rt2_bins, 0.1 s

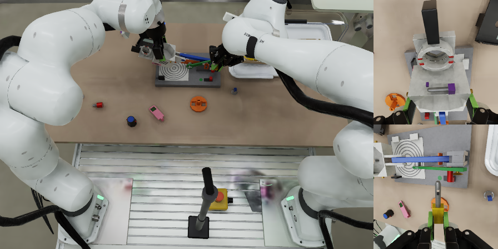R 429 -70 165, 1 36 -93, -1 -93 -36, 18. L 525 132 125, 0 -15 -99, 100 -1 0, 79. Camera -208 25 1051, 42 1 -91, 2 -100 0

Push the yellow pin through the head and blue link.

0 128 128 128 128 128 128 253 128 130 126 117 128 128 142
